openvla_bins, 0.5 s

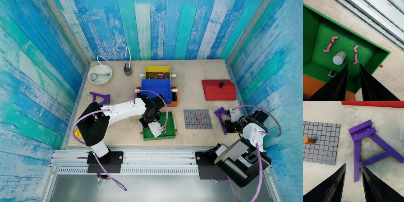R 444 135 826, -7 0 100, 99 -8 7, 32. L 1 149 820, 12 59 80, -85 48 -23, 25. Camera 852, -2 -49 -87

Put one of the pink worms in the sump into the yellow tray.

128 128 133 128 128 128 89 128 128 128 128 128 128 67
